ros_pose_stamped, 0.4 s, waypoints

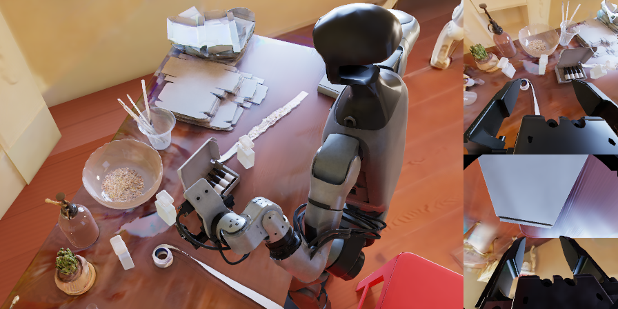R 156 -464 47, 4 -32 -95, 99 15 -1, 55. L 217 293 194, 75 -28 -60, -31 -95 4, 82. Camera -60 646 1005, 28 -51 -81, -88 -48 0
right_pose: {position: {x: 0.1565, y: -0.4637, z: 0.0470}, orientation: {x: 0.642, y: 0.749, z: -0.109, w: 0.122}}
right_gripper: {position: 0.0549}
left_pose: {position: {x: 0.2172, y: 0.2925, z: 0.1942}, orientation: {x: 0.886, y: -0.133, z: 0.436, w: 0.090}}
left_gripper: {position: 0.0818}

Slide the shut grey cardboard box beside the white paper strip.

right_pose: {position: {x: 0.1528, y: -0.4684, z: 0.0461}, orientation: {x: 0.645, y: 0.746, z: -0.113, w: 0.122}}
right_gripper: {position: 0.0546}
left_pose: {position: {x: 0.2172, y: 0.2926, z: 0.1943}, orientation: {x: 0.886, y: -0.133, z: 0.436, w: 0.090}}
